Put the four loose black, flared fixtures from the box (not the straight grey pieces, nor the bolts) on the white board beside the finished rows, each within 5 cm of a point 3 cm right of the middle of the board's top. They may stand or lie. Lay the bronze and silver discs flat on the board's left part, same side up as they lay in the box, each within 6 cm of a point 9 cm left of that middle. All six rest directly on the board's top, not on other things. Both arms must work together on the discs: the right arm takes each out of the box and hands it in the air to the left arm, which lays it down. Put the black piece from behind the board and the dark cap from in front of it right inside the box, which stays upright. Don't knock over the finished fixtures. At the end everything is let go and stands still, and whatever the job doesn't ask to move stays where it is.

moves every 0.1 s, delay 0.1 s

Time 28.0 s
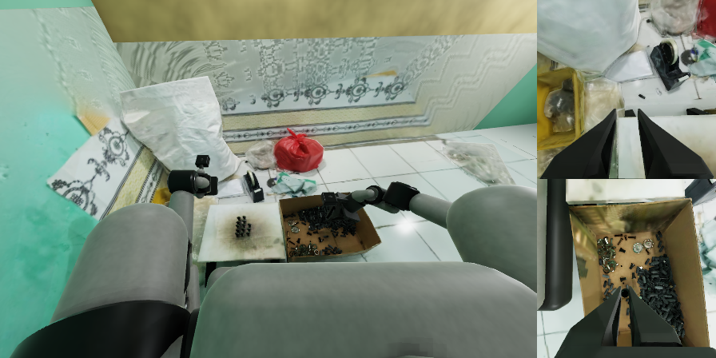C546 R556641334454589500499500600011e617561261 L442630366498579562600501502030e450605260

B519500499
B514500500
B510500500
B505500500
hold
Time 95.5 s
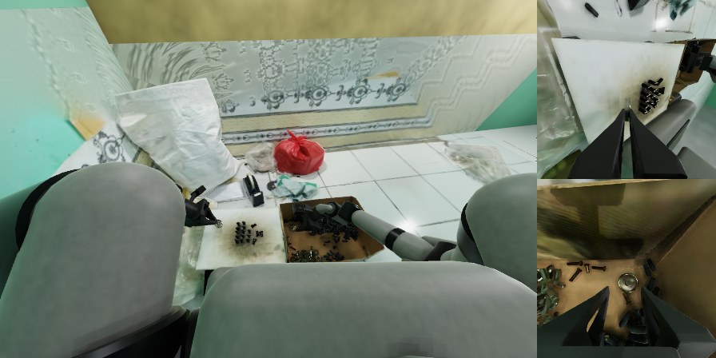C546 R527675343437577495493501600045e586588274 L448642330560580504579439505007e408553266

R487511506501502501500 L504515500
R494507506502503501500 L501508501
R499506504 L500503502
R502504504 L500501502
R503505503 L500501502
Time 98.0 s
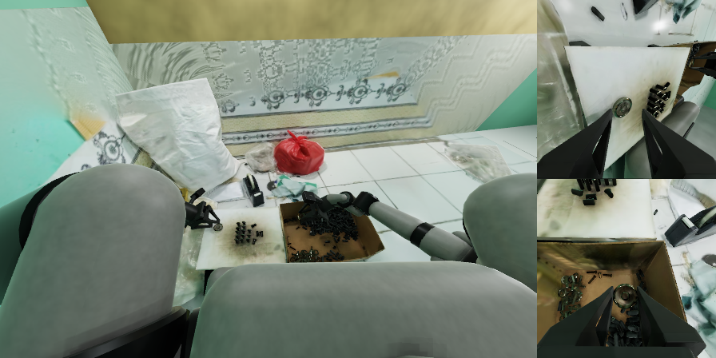C546 R530653343427568496494499600033e598580269 L446646331562579506578438504042e409555267

R493465497499501509490 L489482495499501499500
R483467495499501511490 L507474489500501491500
R469467491498501514490 L522468482500500483500
R463476490498501514490 L530472483500500484489
R465485494499502512490 L529482484499500488489
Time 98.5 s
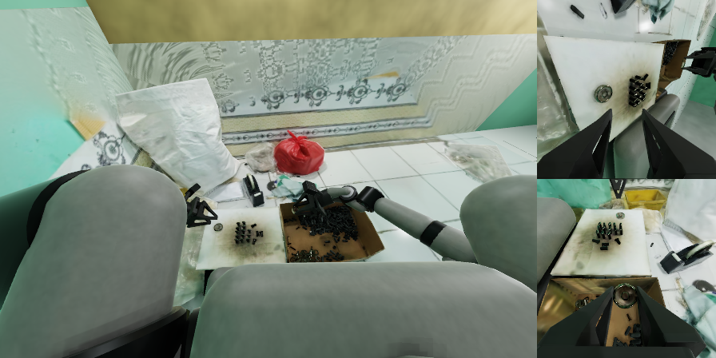C546 R520636340415553494493499600033e601578267 L449634328572569506569427503039e406548263

R465489495499502512490 L532482490500501489493
R477494495499501508490 L521488494500501493500
R477492496499501507490 L520492500
R474489497500502509490 L527491506499500499500
R466486495500501511490 L536487510500501498500
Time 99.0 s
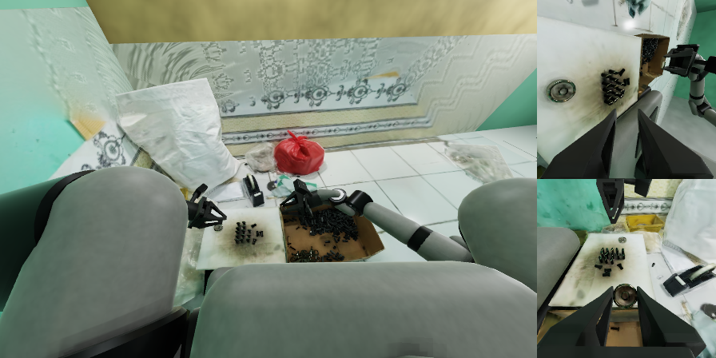C546 R507631338409541494494500600033e597582267 L460628325580560506560420504030e405546262

R475492495499501508490 L527489508
R483494499499501506490 L525492507
R488495501500502505490 L525493508
R487495499500502505490 L528492509
R490498498499502504490 L523493507
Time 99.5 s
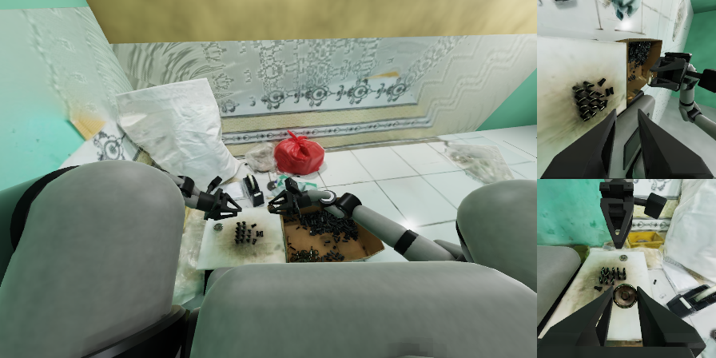C546 R497627336405530494493499600033e593587267 L473624330581559506558419504030e408550266

R492499499499501503490 L518495505
R495499501 L515496504
R497499501 L512497503
L510498502
L508498501
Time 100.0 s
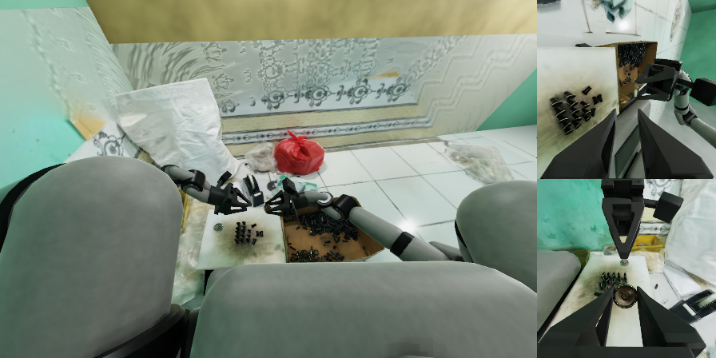C546 R494626335404528494493500600033e592588266 L480621333581558506558419503030e410552269

L508498501
R500501501 L508499501
L509499501
R500502501 L505500500
R500502500
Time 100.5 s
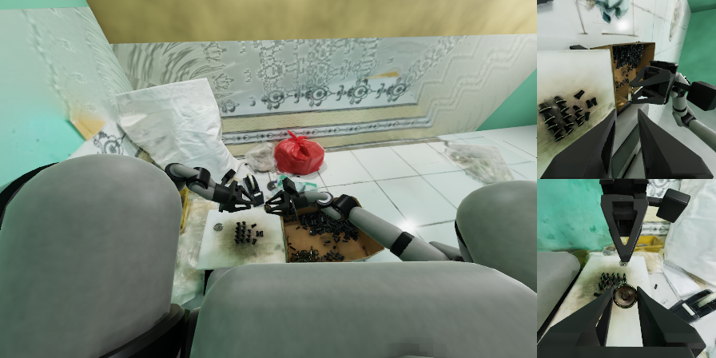C546 R494625335404527494494500600033e592588266 L484620335581558506558418503030e410553270

hold
hold
R500502500
R500502500
hold
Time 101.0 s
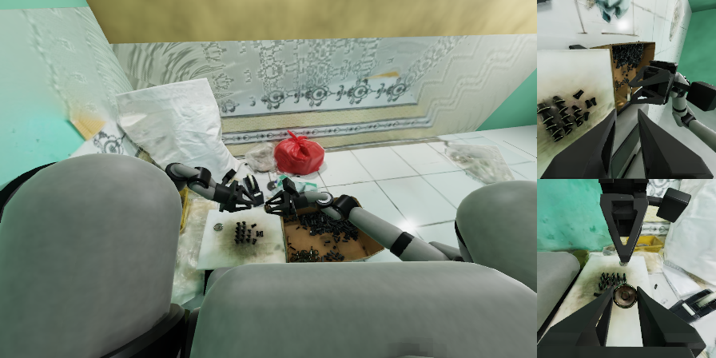C546 R494626335404527494494500600033e592588266 L484620335581558506558419503030e411553271

L508505501
L517509503
L522511504
L521511503
L515511502
L512511500e506503507
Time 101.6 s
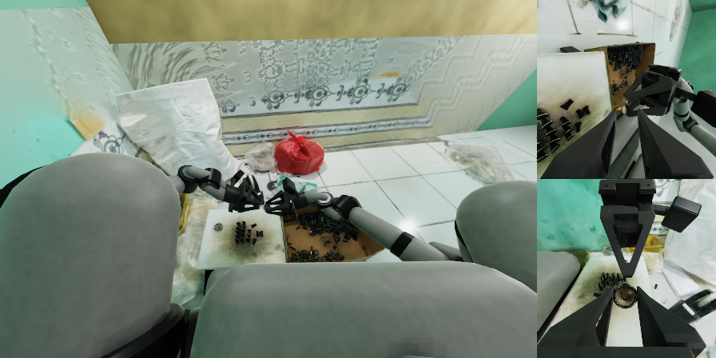C546 R494626335404527494494500600033e592588266 L492623336581558506558418503030e414557273

L506509500e504499505
L502502502
L500497506501500499471
L500499503501499499471
L500500502501500499484
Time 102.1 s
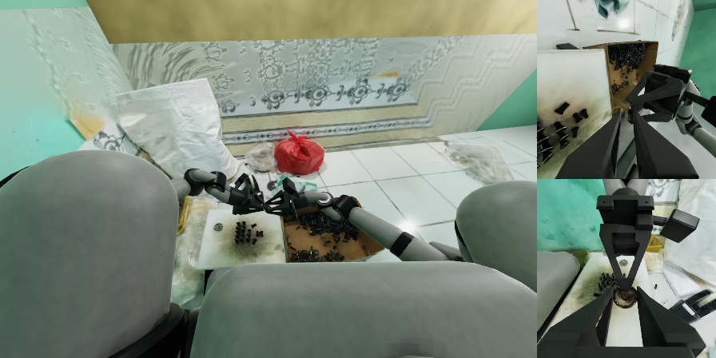C546 R494626335404527494494500600033e592588266 L494626336581559505558419504012e415558275

L500500501501500499494
L501500501500500499494
L500499502500500499494
R500501500500500500518
R500501500500500500518
R500501500500500500516
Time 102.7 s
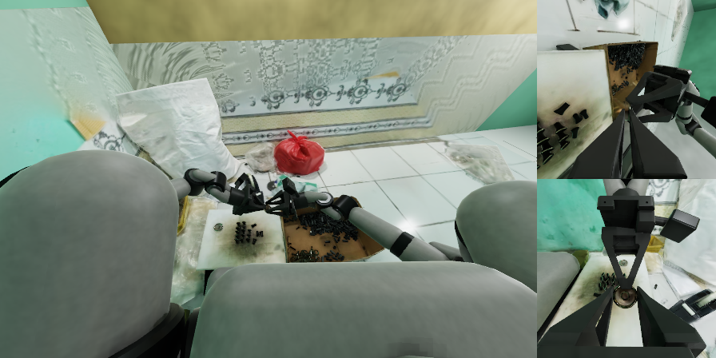C546 R494626335404527494494500600040e592588266 L494626336581558505558419504007e415558275

hold
hold
R501502500
hold
R513498501 L490494499
R525495502 L480487498
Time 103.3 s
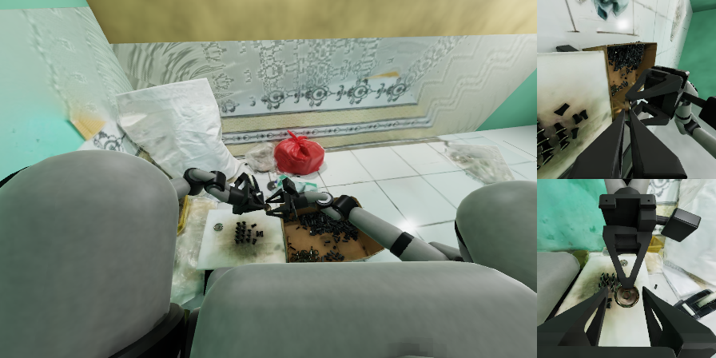C546 R494625335404526494494500600049e593587266 L494625336582558505557418504007e414557274

R545497503500501496500 L463490492500499504495
R557500502500502492500 L455495486501500507495
R563506501499503488500 L449507477500500510495
R564510500499503486500 L446515474499500512495
R564512500498504485500 L446519471499500513495
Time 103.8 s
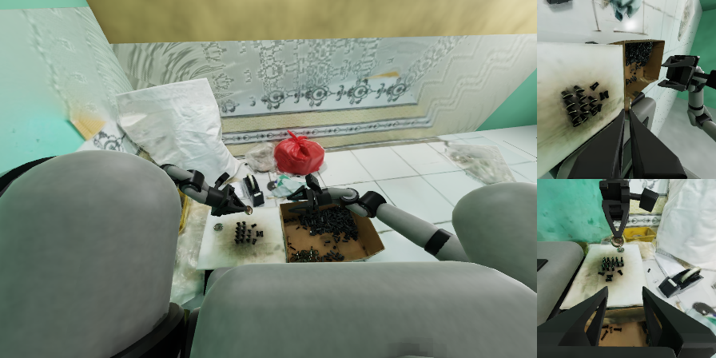C546 R517624337406535499500501600049e604577262 L475623331576565506565424504006e409546268

R563511501498504484500 L446521469499500513495
R563510502499505484500 L450525470499500512495
R563509503499505485500 L452530473499499511495
R565509503499505484500 L473532483499500506495
R564510503499505485500 L490532492
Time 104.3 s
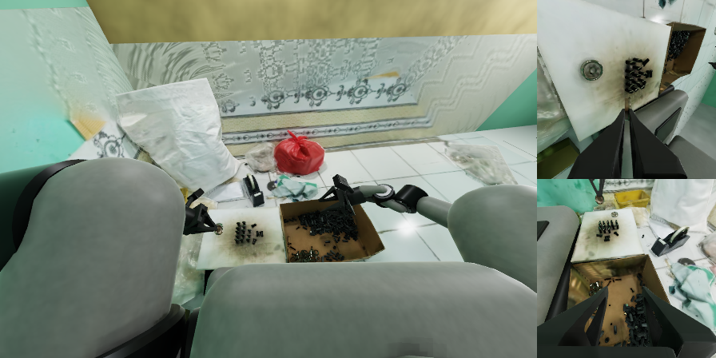C546 R547628338418557505507502600049e614560259 L451634318562578504578438504006e405538260

R565509504499506485500 L500521499
R565509504499506485500 L504508501
R564508504499505485500 L500501503
R564508504499505485500 L499501503
R551506503499503487500 L499501503
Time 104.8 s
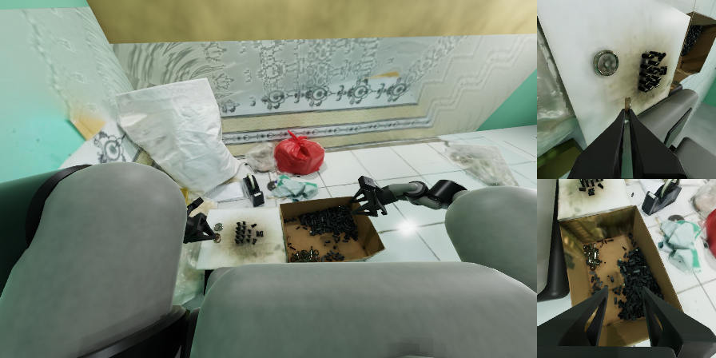C546 R577633339435575511518502598049e617549257 L450640315562579502578438505006e405541260

R538504502500502490500 L498501502
R520501502500501494500 L499501502
R510500501 L499501502
R505499501
R505499501 L499501502
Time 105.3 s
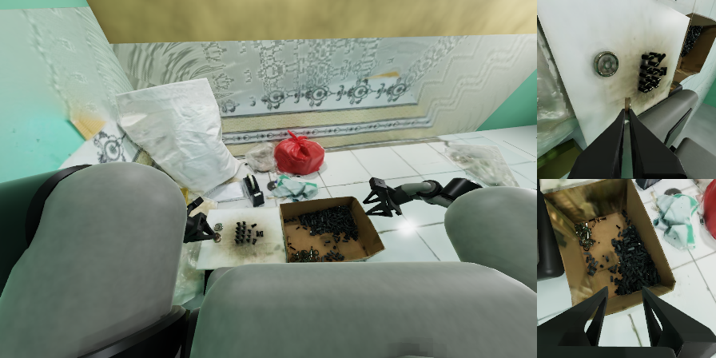C546 R588634340443581512521500598049e618546257 L450640316562579503579438505006e405541260

R505499501 L499501501
R504500501
R504500501
R504500501
R504499502
R504499502
R503500501
R503500501
R503500501
R503500501
R503500501
R502500501
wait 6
L500509500
L500518500
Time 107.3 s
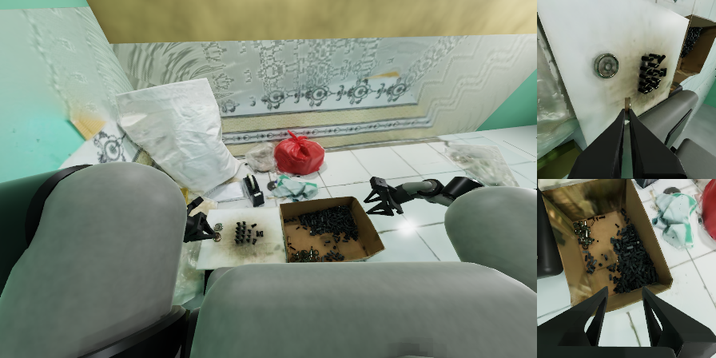C546 R589634340444582512521499598049e618545257 L449641316561579504579439505006e405542260

L500519500
L503516499
L502508500500499499537
L501504501500499499537
L499502500500500499529
